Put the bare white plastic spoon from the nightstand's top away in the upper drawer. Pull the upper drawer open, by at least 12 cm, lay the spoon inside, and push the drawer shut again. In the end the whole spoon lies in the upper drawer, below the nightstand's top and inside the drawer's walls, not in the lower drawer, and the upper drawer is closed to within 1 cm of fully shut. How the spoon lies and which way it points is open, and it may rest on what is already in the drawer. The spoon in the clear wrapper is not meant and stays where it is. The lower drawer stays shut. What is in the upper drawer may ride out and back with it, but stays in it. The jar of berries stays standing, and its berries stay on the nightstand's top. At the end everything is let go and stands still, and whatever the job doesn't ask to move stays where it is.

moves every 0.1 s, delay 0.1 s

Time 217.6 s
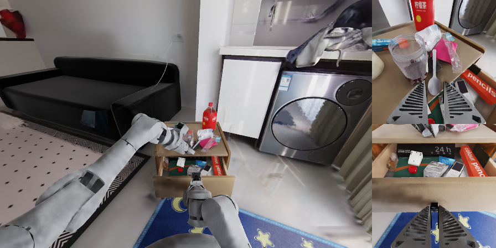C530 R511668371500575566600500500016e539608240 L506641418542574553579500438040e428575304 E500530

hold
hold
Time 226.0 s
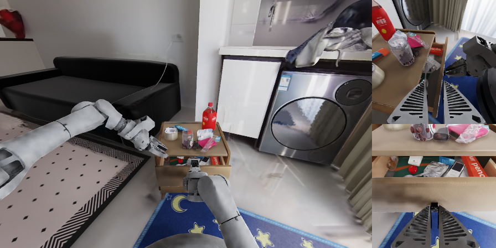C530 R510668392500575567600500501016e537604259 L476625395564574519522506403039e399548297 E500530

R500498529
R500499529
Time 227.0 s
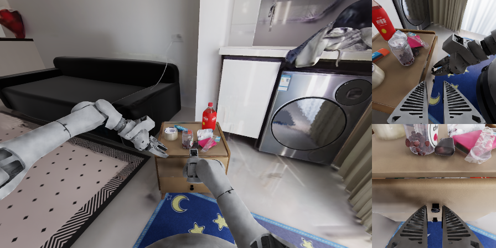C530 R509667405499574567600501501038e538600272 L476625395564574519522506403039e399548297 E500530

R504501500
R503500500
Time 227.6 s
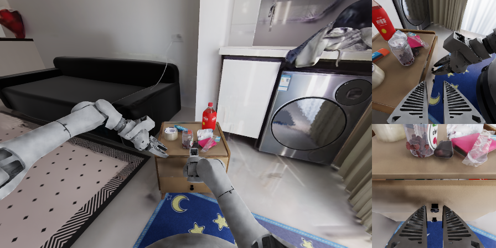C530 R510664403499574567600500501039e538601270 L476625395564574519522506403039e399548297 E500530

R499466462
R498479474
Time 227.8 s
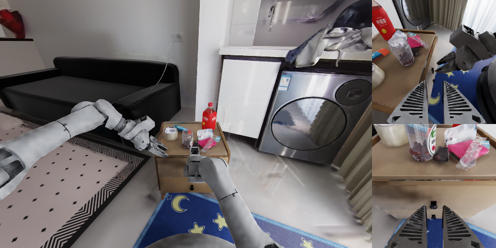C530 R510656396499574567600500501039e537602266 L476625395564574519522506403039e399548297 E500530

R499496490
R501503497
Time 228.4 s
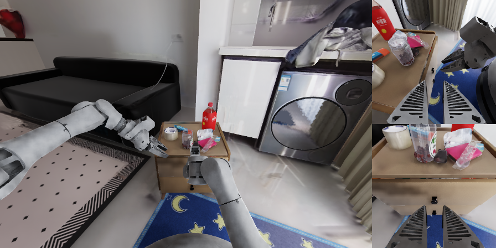C530 R510655394499574567600500501039e536603264 L476625395564574519522506403039e399548297 E500530

hold
hold
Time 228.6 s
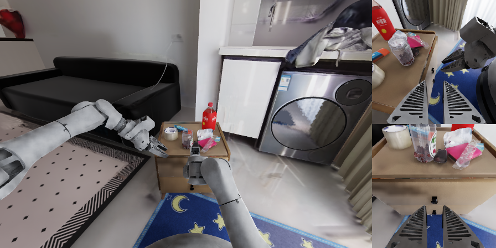C530 R510655394499574567600500501039e536603264 L476625395564574519522506403039e399548297 E500530

hold
hold
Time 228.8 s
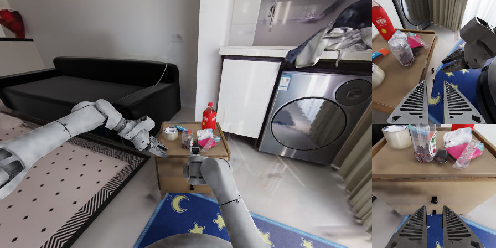C530 R510655394499574567600500501039e536603264 L476625395564574519522506403039e399548297 E500530

hold
hold
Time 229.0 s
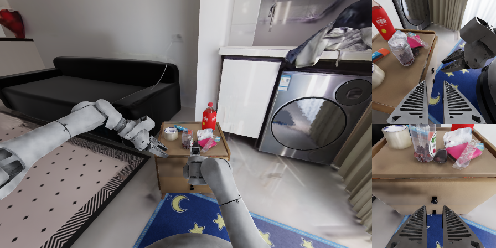C530 R510655394499574567600500501039e536603264 L476625395564574519522506403039e399548297 E500530

hold
hold
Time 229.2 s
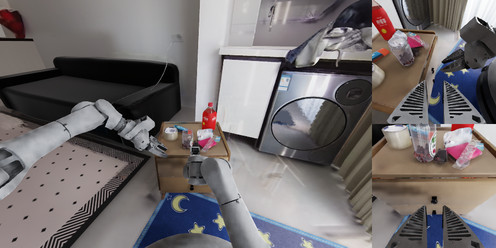C530 R510655394499574567600500501039e536603264 L476625395564574519522506403039e399548297 E500530

hold
hold
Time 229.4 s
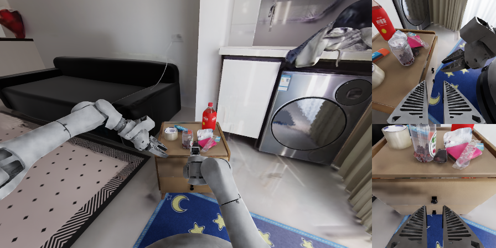C530 R510655394499574567600500501039e536603264 L476625395564574519522506403039e399548297 E500530

done
